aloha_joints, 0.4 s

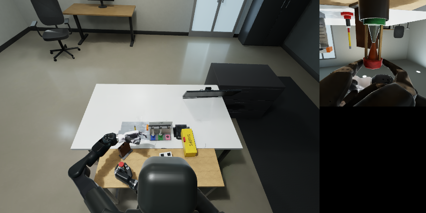R joints -51 11 82 -2 -131 -3 38, 316 273 141, 96 26 -10, -26 97 0, 35, tips 5 94 178, 6 148 193, -8 97 125, -27 96 127, -46 98 126. L joints -59 57 -54 10 -81 5 -42, 404 138 320, -51 -70 51, 75 -65 -14, 55, tips 37 88 158, 40 163 168, 39 104 106, 57 107 99, 74 111 95. Camera -47 37 1144, 66 0 -75, 3 -100 3
[-1.028, 0.995, -0.939, 0.181, -1.411, 0.096, -0.731, 0.57, 0.037, 0.088, 0.158, 0.040, 0.163, 0.168, 0.039, 0.104, 0.106, 0.057, 0.107, 0.099, 0.074, 0.111, 0.095, -0.883, 0.183, 1.429, -0.029, -2.288, -0.052, 0.667, 0.37, 0.005, 0.094, 0.178, 0.006, 0.148, 0.193, -0.008, 0.097, 0.125, -0.027, 0.096, 0.127, -0.046, 0.098, 0.126]

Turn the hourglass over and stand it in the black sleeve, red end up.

[-1.028, 0.995, -0.939, 0.181, -1.411, 0.096, -0.731, 0.64, 0.037, 0.088, 0.158, 0.040, 0.163, 0.168, 0.038, 0.104, 0.105, 0.057, 0.107, 0.099, 0.074, 0.111, 0.095, -0.877, 0.181, 1.452, -0.004, -2.291, -0.023, 0.652, 0.25, 0.005, 0.094, 0.178, 0.006, 0.147, 0.193, -0.008, 0.097, 0.125, -0.027, 0.096, 0.127, -0.046, 0.098, 0.126]
